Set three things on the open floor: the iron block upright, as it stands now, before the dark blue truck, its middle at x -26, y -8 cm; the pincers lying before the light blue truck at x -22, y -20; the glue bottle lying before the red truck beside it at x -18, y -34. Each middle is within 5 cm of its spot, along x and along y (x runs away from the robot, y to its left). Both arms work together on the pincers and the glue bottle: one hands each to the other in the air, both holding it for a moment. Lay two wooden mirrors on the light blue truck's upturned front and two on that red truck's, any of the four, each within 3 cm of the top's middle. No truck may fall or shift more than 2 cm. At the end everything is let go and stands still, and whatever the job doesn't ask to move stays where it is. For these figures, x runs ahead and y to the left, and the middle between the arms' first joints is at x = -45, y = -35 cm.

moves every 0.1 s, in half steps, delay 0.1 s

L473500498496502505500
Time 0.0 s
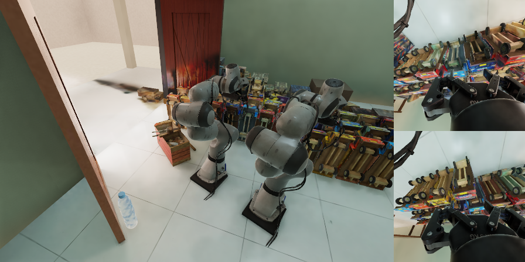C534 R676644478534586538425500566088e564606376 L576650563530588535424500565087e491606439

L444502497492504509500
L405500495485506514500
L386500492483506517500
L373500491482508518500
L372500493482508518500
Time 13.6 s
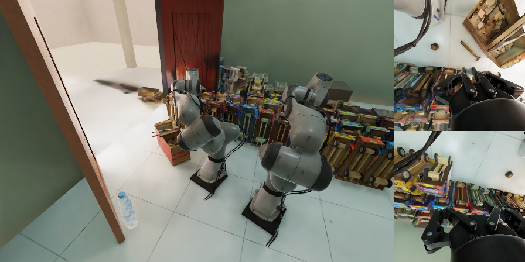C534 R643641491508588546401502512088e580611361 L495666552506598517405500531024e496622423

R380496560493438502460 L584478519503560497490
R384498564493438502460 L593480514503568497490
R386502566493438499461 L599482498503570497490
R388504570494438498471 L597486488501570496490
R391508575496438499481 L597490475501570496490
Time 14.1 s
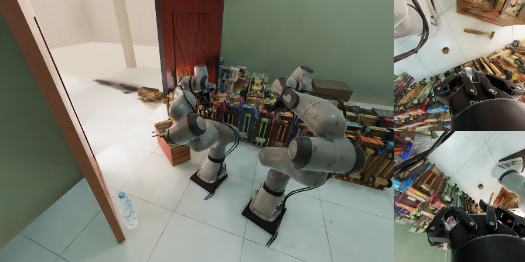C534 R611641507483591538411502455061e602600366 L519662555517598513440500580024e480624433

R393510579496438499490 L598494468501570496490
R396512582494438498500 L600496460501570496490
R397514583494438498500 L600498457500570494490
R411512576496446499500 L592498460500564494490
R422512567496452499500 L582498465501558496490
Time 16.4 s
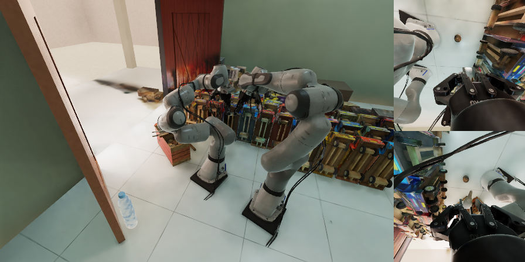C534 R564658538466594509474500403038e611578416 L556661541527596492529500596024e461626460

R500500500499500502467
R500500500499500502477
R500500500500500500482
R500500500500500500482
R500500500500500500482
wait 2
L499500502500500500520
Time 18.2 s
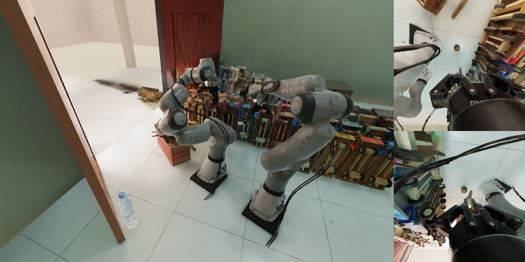C534 R584674528465593510471500404018e614579407 L532651550528596495521499598044e462628455

R579586444502506504490 L372500538498486499500
R579586444503506503490 L370506528498486499482
R578586443503506503490 L367512520498486499482e510502479
R571588448503506503490 L369520506500486500486e513506472
R566590454503506503490 L367526499500486500500
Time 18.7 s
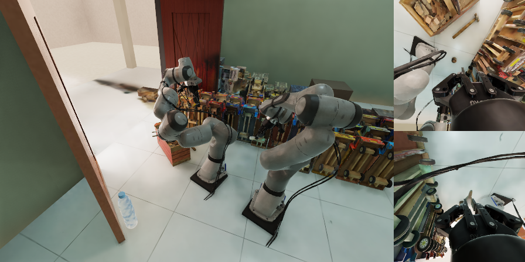C534 R605697513463592513465500406018e617580401 L497653558529596498507500600028e463631450

R548596465 L371532487500486500500
R536598473502502501490 L373536486500484497500
R521594484 L374538481500484497500
R518594489502502501490 L372538480500486497500e507506485
R511588493 L374536481500486500500e507498492
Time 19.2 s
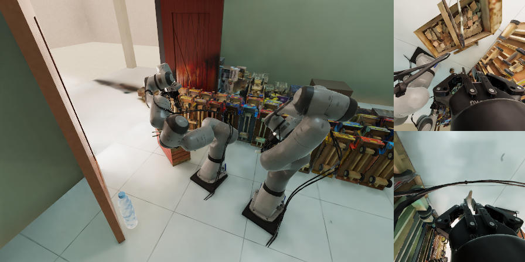C534 R616721505462591515462500407018e619579416 L463661554530595503491500600026e465635444

R510584498 L372536483500486500500
R503566503 L378544482500486500500
R503552505 L381552479500486497500
R499534504 L415570477500490497500
R500526503 L446582474500492500500
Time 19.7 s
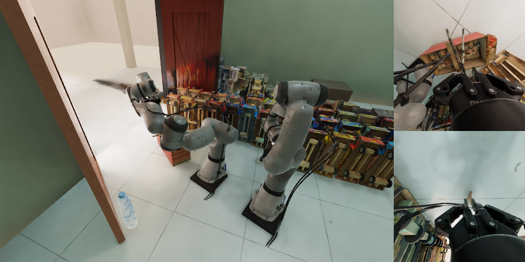C534 R617739504462591516462500408018e611581443 L431673548530595507477500597026e466636443

R499518502 L480574483e510518477
R500510500 L495552485e515502476
R500502500500500500526 L501520490
R500498500500500500526 L503504500
R500496500500500500526 L502500504
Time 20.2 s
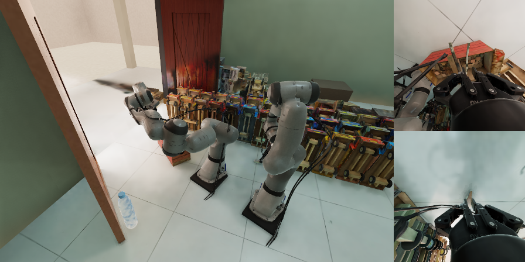C534 R617742504462591516462500408021e607582449 L426686544529595508475500597026e467640439

R500496500500500500518
R497476500500500500508
R496456502 Le504486501
R492438503 Le504484501
R492440501
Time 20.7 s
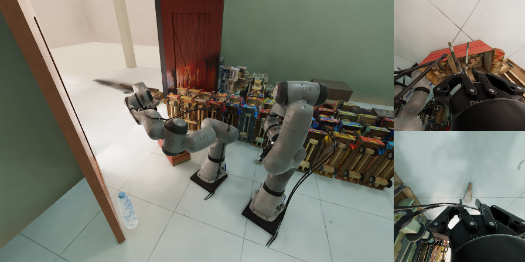C534 R616736505462591516462501408043e612580441 L426686545530595508475500597026e467639439

R496456499
R497468500
R498488499
R496496499
hold
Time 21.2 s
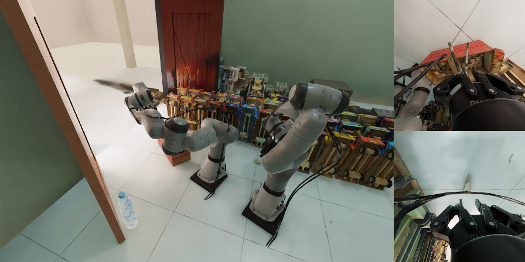C534 R615727506462591516462501408043e620578425 L426686545530595508475500597026e468638439

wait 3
L507522504
L515544505
L519564508500498500500
L519564508
L513548506
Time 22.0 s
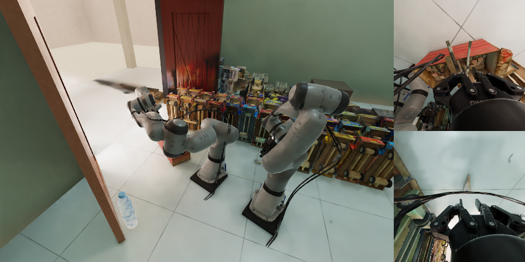C534 R615727505462591516462500408043e620578425 L430695545530595507475501597026e468640438

L509534505502498501500e505496494
L505522504e507488495
L506522502
L504510501500500500473
L499504502500500500473
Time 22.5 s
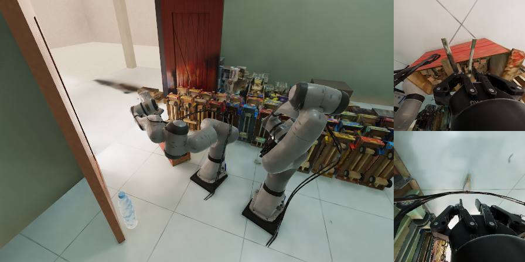C534 R615727505462591516462500408043e620578425 L432703546530595508474500597024e469641436

L499500502500500500477
L499500502500500500482
L499500502500500500482e500492503
L499500502500500500482e500492503
hold
hold
